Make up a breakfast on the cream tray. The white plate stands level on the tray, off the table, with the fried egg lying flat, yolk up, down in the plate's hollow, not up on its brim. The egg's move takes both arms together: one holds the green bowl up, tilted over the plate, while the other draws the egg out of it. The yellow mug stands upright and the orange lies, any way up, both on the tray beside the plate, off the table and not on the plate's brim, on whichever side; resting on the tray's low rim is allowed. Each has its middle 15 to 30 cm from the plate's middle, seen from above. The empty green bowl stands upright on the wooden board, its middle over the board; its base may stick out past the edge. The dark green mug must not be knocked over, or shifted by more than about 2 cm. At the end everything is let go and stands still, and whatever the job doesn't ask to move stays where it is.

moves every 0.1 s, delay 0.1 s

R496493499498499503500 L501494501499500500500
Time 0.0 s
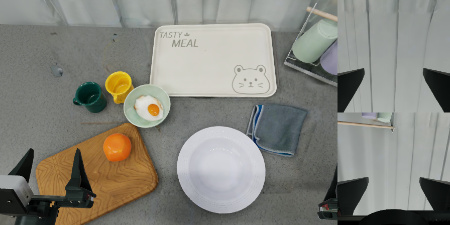C566 R566608276508508599400503508086 L436605283505507600400503505087

R491486497495498506500 L502487501497500500500
R484494495493498511500 L503490503497500500500
R481509493490498514500 L503498504497500501500
R480526492485497520500 L504512505495501501500
R480531492482497525500 L505517505494501501500
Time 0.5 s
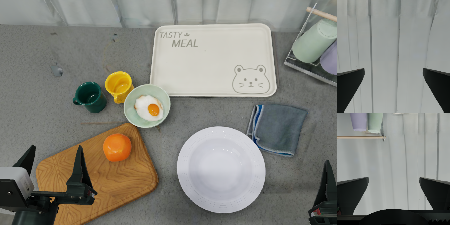C566 R558611274500524597401487503086 L438605284507514599400503506087

R480531494481495528500 L506529508489502502500
R479528496481494530500 L507538510485502502500
R478526498481493531495 L507543509483503502500
R478526499481492530495 L507543509483503502500
R479527502483492530500 L506544507483503502500
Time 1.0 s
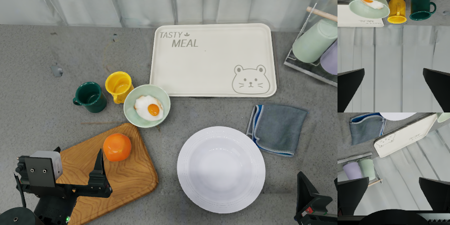C566 R550627272480549585413451508083 L441623287508539592400501508087

R479527505483491529500 L506544506484503502500
R480530509484491529500 L506541507486504502500
R480533512486492528500 L506539509487504502500
R481536506488494525500 L505532511491503501500
R482536501489495521500 L504527510494502501500
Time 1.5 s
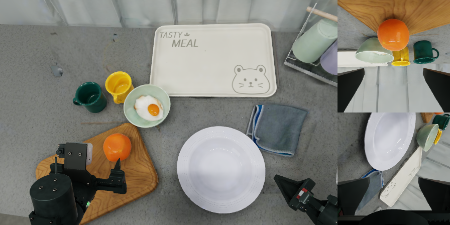C566 R541651271443558558446420527082 L443648288509567574401500513087

R486526500493496514500 L503518509497502500500
R490517501497497510500 L502513507499502500500
R494506502500499505500 L501506505
R497499502 L501501503
R498498502 L501499502
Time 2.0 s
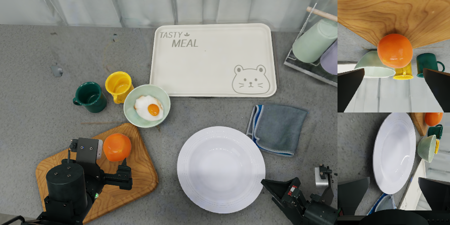C566 R537660270434554551457416533082 L444654291510570571401500514087

R499499501
hold
hold
hold
hold
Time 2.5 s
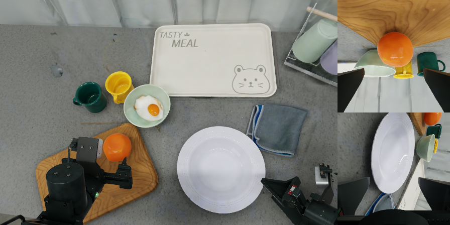C566 R537660270434554552457416533082 L444654291510569571401500515087

R498505497 L500508505
R496509495500499501500 L499516510
R492510499 L500520516
R489509505501499500500 L501520521
R486511512 L501519522
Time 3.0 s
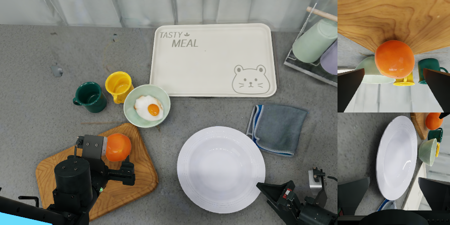C566 R533664269431553549458415533082 L444663296510570570401500515087

R483514516 L501518520
R484513516 L502515516
R487511515501503499500 L502513514
R494506509501503499460 L501508507500500500471
R500502504500502500460 L500504501499500500471
